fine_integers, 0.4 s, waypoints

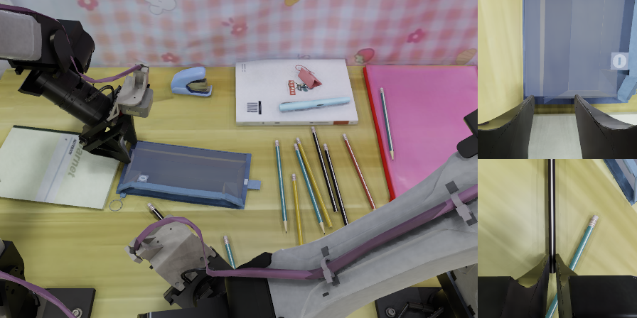R 44 29 27, 67 33 -67, 65 -71 29, 6. L 286 190 23, -9 -64 -76, -99 11 2, 42. Camera -141 -5 590, 58 0 -82, 0 -100 0
4365,2860,2678,-25858,-11972,-12695,644,28620,19019,2348,16954,-18894,6049,4195

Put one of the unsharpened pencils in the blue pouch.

11300,4124,1360,-25177,-14475,-13258,0,26824,19919,135,17316,-18751,4884,4188
